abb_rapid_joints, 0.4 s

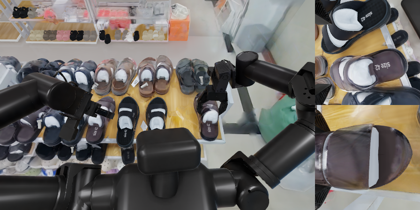R joints 44 -132 -35 -95 158 58 -73, 346 -253 82, -31 2 -95, -8 -100 0, 88. L joints -9 138 9 -132 -31 -47 -16, 343 253 152, 35 -11 -93, 42 91 5, 103. Camera -40 19 845, 51 -2 -86, -4 -100 0
T_ROB_R: MoveAbsJ [43.8,-132.3,-35.1,-95.2,157.9,58.5,-73.3], vmax, fine, tool0;
T_ROB_R: g_MoveTo 87.6;
T_ROB_L: MoveAbsJ [-9.5,138.1,8.9,-131.6,-31.4,-47.4,-16.0], vmax, fine, tool0;
T_ROB_L: g_MoveTo 103.0;

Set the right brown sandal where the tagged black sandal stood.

T_ROB_R: g_MoveTo 59.9;
T_ROB_L: MoveAbsJ [-18.4,133.6,-10.3,-136.9,-30.3,-45.7,-23.8], vmax, fine, tool0;
